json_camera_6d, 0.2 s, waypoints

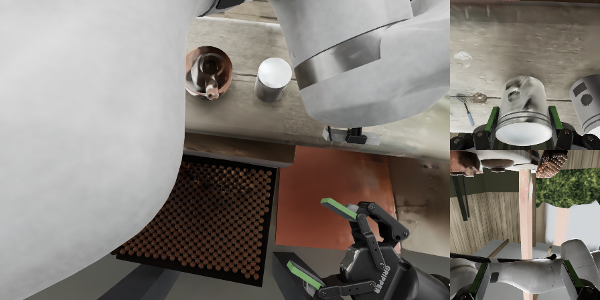R 108 108 287, -84 -52 12, -54 83 -15, 91. L 215 -136 457, 6 -12 99, -100 -6 5, 68. Camera 800, -2 -19 -98
{"right": {"position": [0.108, 0.108, 0.287], "rotation": [0.021, 0.192, 0.981, -0.537, 0.830, -0.151], "gripper": 0.091}, "left": {"position": [0.215, -0.136, 0.457], "rotation": [-0.053, 0.990, 0.127, -0.997, -0.060, 0.049], "gripper": 0.068}}

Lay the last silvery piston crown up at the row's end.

{"right": {"position": [0.108, 0.108, 0.287], "rotation": [0.021, 0.192, 0.981, -0.536, 0.831, -0.151], "gripper": 0.091}, "left": {"position": [0.218, -0.140, 0.472], "rotation": [-0.102, 0.983, 0.154, -0.993, -0.109, 0.037], "gripper": 0.027}}
